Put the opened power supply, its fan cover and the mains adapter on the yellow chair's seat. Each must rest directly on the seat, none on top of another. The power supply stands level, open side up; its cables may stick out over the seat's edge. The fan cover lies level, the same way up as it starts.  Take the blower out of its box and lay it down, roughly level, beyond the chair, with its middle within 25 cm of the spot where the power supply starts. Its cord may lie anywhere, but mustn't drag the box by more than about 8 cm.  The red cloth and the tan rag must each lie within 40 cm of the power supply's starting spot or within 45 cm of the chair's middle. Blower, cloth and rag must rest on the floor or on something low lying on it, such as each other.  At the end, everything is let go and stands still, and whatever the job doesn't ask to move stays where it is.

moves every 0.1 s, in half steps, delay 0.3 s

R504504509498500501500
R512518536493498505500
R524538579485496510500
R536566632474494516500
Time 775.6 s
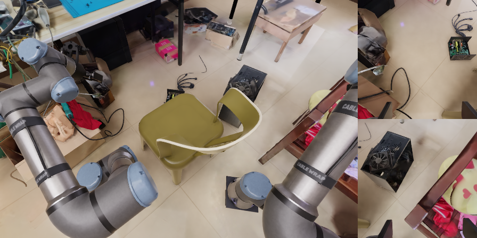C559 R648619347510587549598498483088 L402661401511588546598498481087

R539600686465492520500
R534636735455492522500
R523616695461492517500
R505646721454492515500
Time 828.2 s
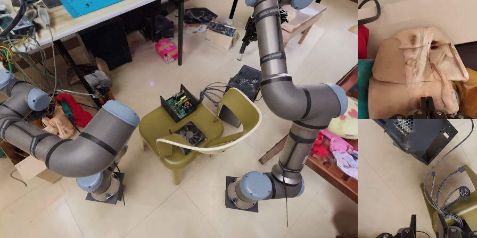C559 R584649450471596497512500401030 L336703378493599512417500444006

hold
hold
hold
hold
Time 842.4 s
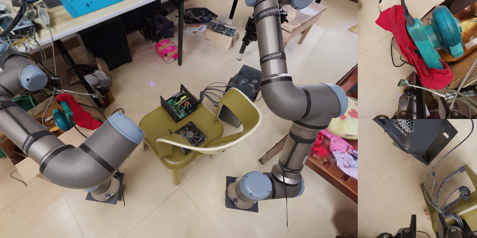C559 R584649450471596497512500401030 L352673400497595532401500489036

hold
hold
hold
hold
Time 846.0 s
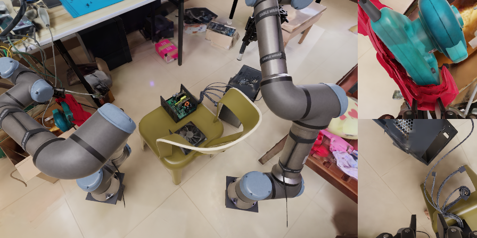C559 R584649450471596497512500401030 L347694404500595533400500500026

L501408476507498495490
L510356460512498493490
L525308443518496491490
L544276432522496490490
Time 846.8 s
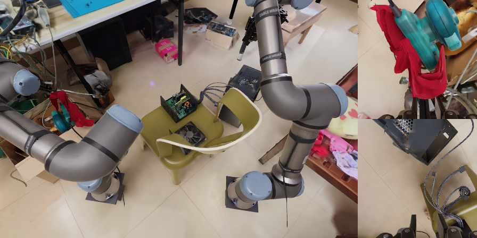C559 R584649450471596497512500401030 L349672398503592539400504499026

L565386462514496497490
L548420475510498498490
L530452484506498498490
L516474492
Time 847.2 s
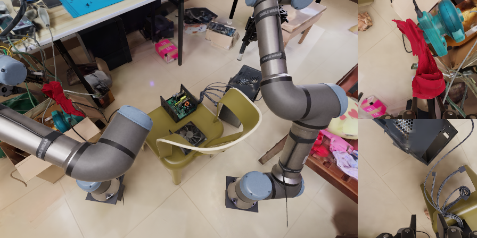C559 R584649450471596497512500401030 L356650391505589546400507497026

L509488496
L504494499
hold
hold
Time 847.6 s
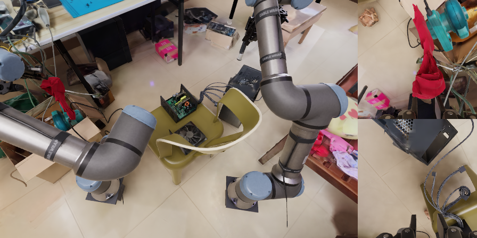C559 R584649450471596497512500401030 L361643388505587549400508497026

hold
hold
L498508507500504500490
L498528522498512501490
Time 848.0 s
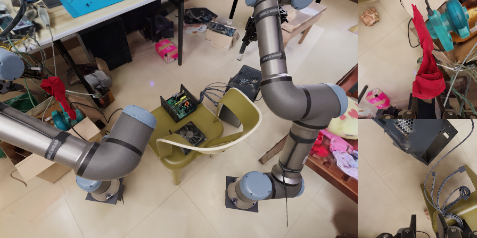C559 R584649450471596497512500401030 L361642388505587549400508497026

L500560549496524501490
L507602581494538502490
L527646614493552503490
L556690641493566503490
L554660619493554503490
L590690628493562503490
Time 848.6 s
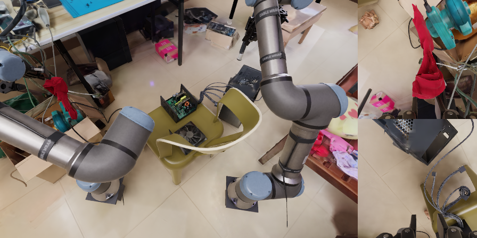C559 R584649450471596497512500401030 L361648393509588548400507505026

L634718631491570505490
L617680603493556505490
L661710601493566505490
L627656569495548504490
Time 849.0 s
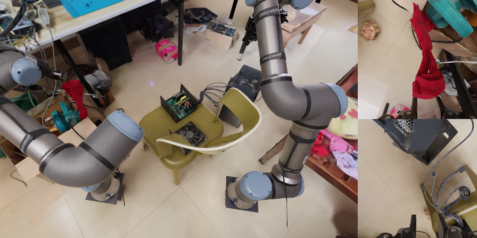C559 R584649450471596497512500401030 L367668409519589542404507529026

L669688562493558505490
L707712543494564507490
L675676527493554505490
L702690508494558507490
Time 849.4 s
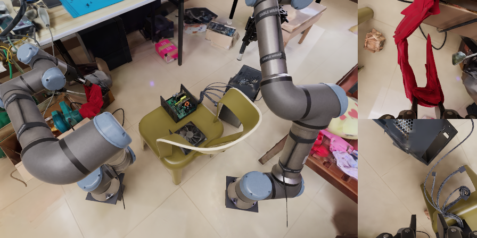C559 R584649450471596497512500401030 L383691421526590533414506551025

L649638497495542504490
L664648482496546506490
L667646466496546506490
L661640457496546506490
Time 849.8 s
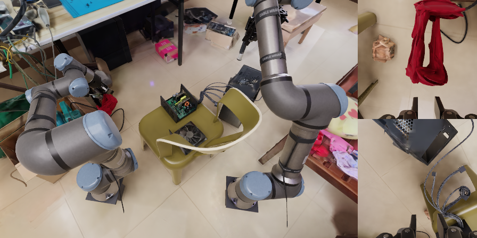C559 R584649450471596497512500401030 L405713426531592524429506570024

L634614457498538505490
L593578464499526503490
L555548477499516503490
L531526486500508500490
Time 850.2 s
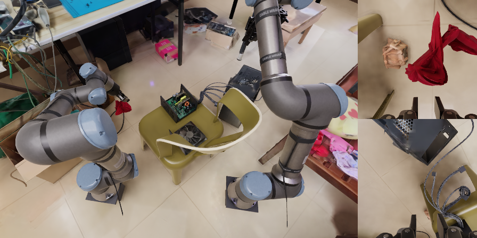C559 R584649450471596497512500401030 L424730423533593517442506582024

L514514492
L507508495
L505506496
L503504497
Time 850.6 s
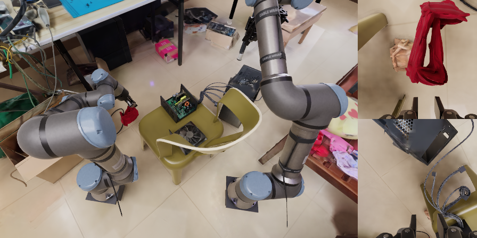C559 R584649450471596497512500401030 L433737420534593514449506586024

hold
hold
hold
L503504507501502502490
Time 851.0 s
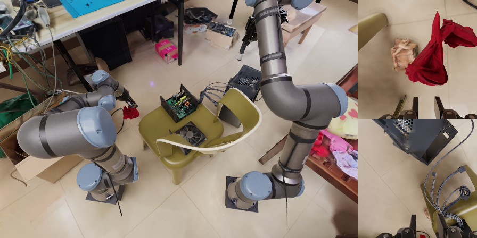C559 R584649450471596497512500401030 L434738420534593514450506586024

L513518527501506502490
L528540556501512504490
L547570589501520504490
L572606614502526506490
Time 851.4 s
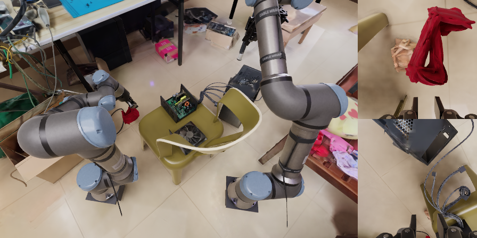C559 R584649450471596497512500401030 L434738420534593513450506587024

L597644630504532505490
L619680632504536505490
L599650601504530505490
L610668591504530505490
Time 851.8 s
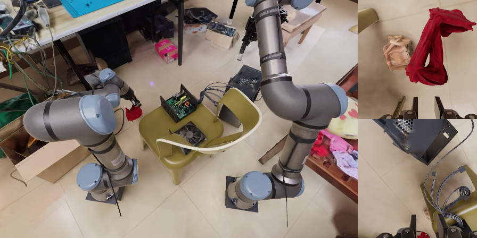C559 R584649450471596497512500401030 L439745428533594511457505590024

L614678574504530505490
L621688563504530505490
L613680549503526503490
L591646531503522503490
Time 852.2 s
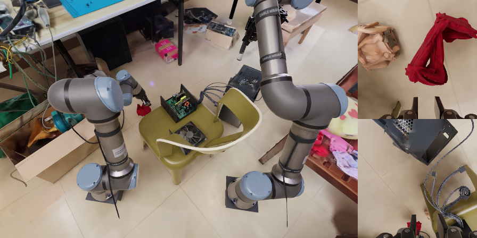C559 R584649450471596497512500401030 L452765442533594508469503595024

L560602518503514501490
L534566506501508502490
L517532506
L508514505
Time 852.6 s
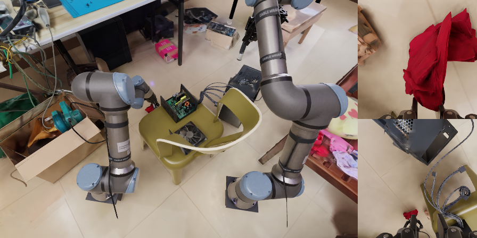C559 R584649450471596497512500401030 L465785448532594506480500598025

L503506503
hold
hold
L498500501500500500537
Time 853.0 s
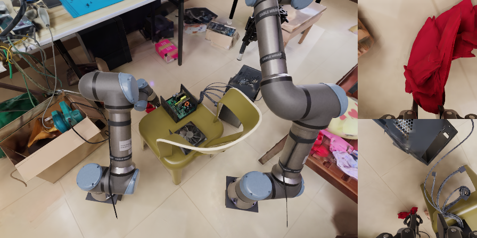C559 R584649450471596497512500401030 L468791449532594506483500598024

L498500501500500500537
L498498501500500500537
L498498501500500500537
L500498500500500500533
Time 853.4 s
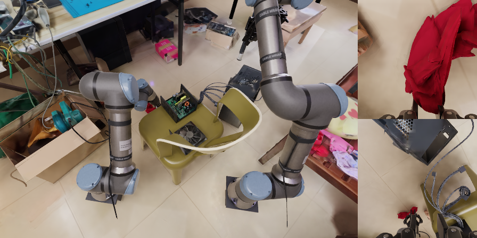C559 R584649450471596497512500401030 L469791449532595506483500598024

L500498500500500500517
hold
hold
hold
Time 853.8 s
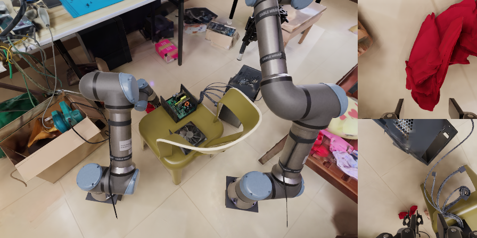C559 R584649450471596497512500401030 L469791449532595506483500598061

hold
hold
hold
hold
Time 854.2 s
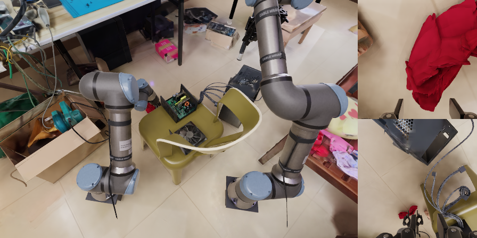C559 R584649450471596497512500401030 L468791449532595506483500598061

hold
hold
hold
hold
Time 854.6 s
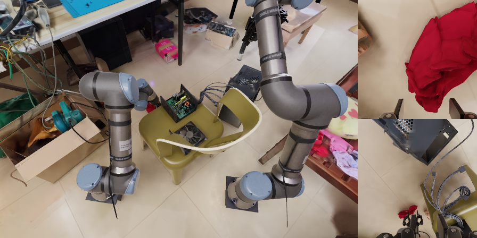C559 R584649450471596497512500401030 L468791449532595506483500598061

hold
L494492502498496501500
L476468511496488501500
L451428523495474504500
L419378535491456505500
L387328539490438508500
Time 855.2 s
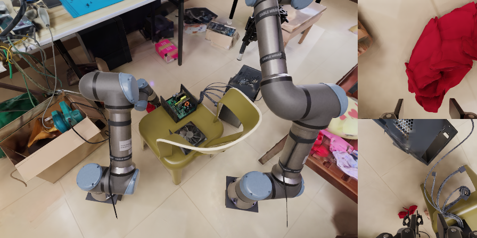C559 R584649450471596497512500401030 L468791449532595506482500598061

L355280534486422509500
L379316525490434508500
L358288509488424509500
L340262486488414509500
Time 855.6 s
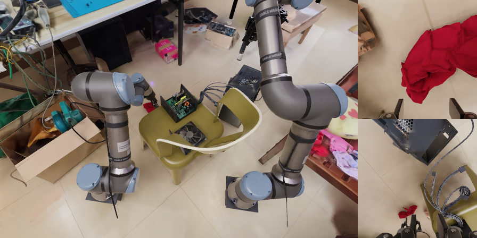C559 R584649450471596497512500401030 L460778453529595508467502594061

L371306481490430506500
L352274456490416506500
L391334461491438505500
L371300432491422505500
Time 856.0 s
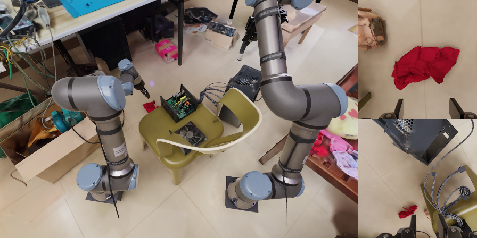C559 R584649450471596497512500401030 L443753455522597511439505579061

L358274398490410508500
L384314410492424507500
L377294376492414507500
L381292346494408507500
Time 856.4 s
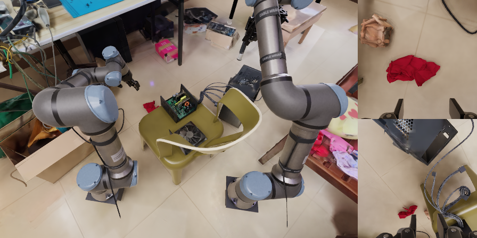C559 R584649450471596497512500401030 L427729450516598513418506557061

L408336371496426506500
L413332345496420506500
L423342332496418506500
L432346318496416506500
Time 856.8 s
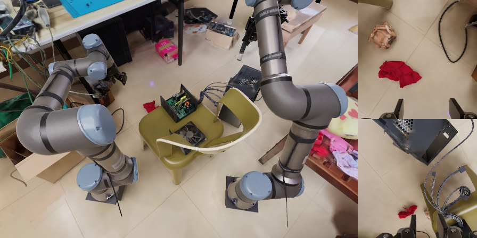C559 R584649450471596497512500401030 L412705436508599514403505524061

L443362318498420505500
L457386339498430505500
L474418375500448504500
L483448417499466503500
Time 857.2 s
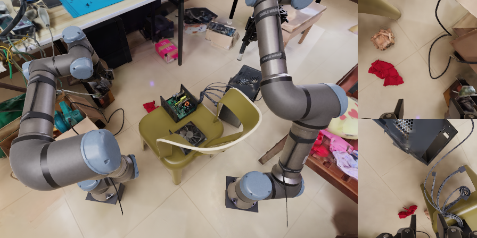C559 R584649450471596497512500401030 L402685417501599514400502491061

L492472452501480502500
L496486474501490502500
L498494488
L500498494
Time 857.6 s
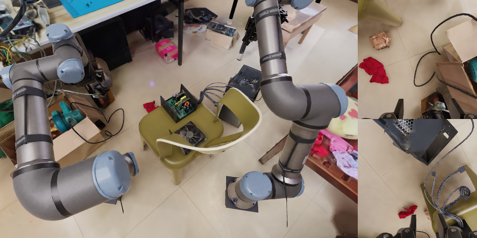C559 R584649450471596497512500401030 L399674401496599513406500467061

hold
hold
hold
L487504499499498498500
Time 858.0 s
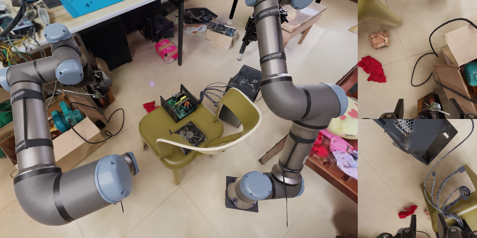C559 R584649450471596497512500401030 L398672398495599513407500464061

L454510492497494499500
L406520478497488499500
L358530458497484497500
L322540438497478497500
L303546417499474496500
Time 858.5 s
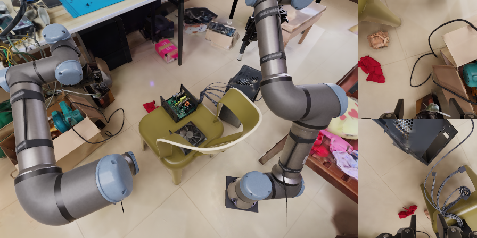C559 R584649450471596497512500401030 L396673398495599513407500463061

L307548405499474496500
L330544402500476496500
L370534419501482497500
L414524443501488497500
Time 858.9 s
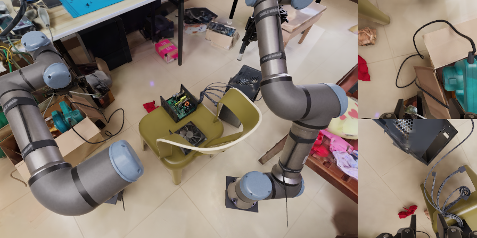C559 R584649450471596497512500401030 L377677391495599511411500455061

L450514465500492500500
L474506482
L486502492
L493500498
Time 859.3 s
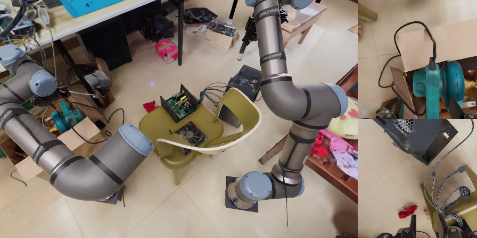C559 R584649450471596497512500401030 L360682381495599510415501448061

hold
hold
hold
hold
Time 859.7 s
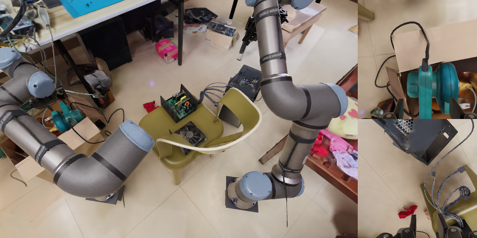C559 R584649450471596497512500401030 L358682380495599510416501446061

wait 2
L499516503
L492556507
L486608514501498502500
L487654516501496504500
L490674512501496504500
L497656508501496504500
L501614504
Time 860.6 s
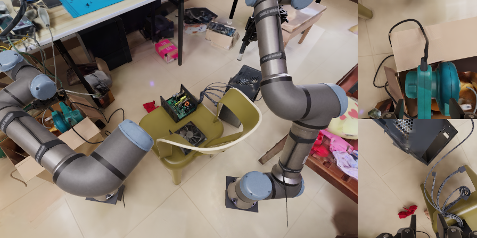C559 R584649450471596497512500401030 L356688381494599510416501446061

L503572501
L504538499
L502520499
L502510499
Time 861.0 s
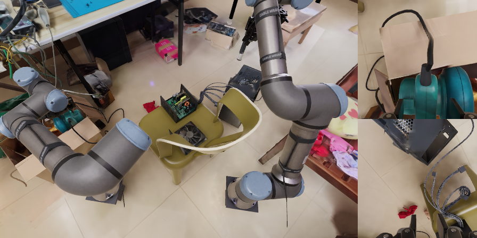C559 R584649450471596497512500401030 L355706382493599511416500445061

L502506499
hold
hold
hold
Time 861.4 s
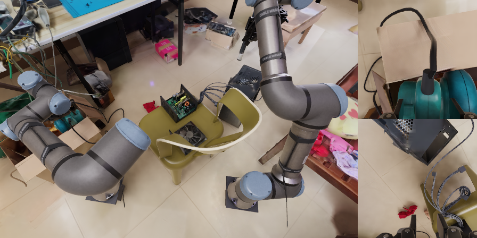C559 R584649450471596497512500401030 L355709382492599511417500445061

L500498500500500500460
L500498500500500500460
L500498500500500500460
hold
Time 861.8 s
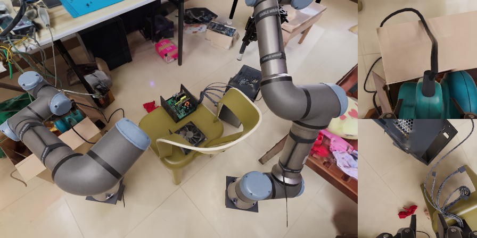C559 R584649450471596497512500401030 L355710382493599511417500445061

L500498500500500500460
L500498500500500500465
L500498500500500500470
L500498500500500500470
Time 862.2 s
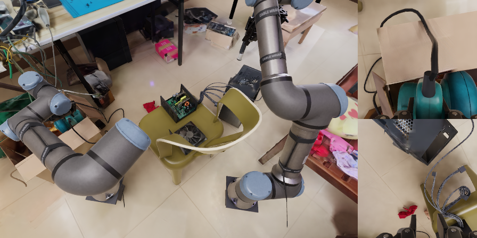C559 R584649450471596497512500401030 L356710382493599511417500445032

L498498501501500502470
hold
hold
hold
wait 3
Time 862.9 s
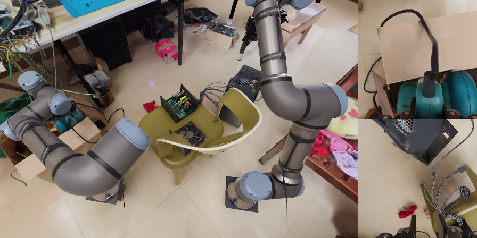C559 R584649450471596497512500401030 L355710382492599511417500445029

hold
hold
hold
L498468501499504498490
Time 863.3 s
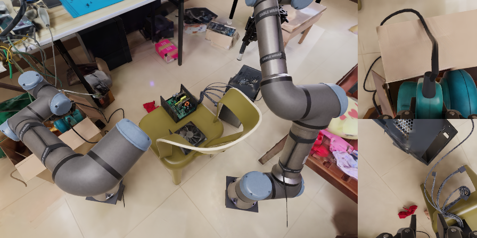C559 R584649450471596497512500401030 L355709382492599511417499445029

L495396498499510498490
L496322491499518498490
L498298488502520499490
L501334487502516499490
L503386490503510501490
L502434495503506501490
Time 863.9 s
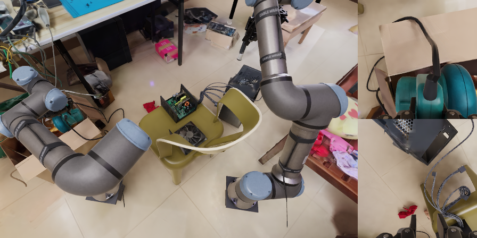C559 R584649450471596497512500401030 L355700382493599511415500448029

L501464497
L500480500
L498488501
L498492501
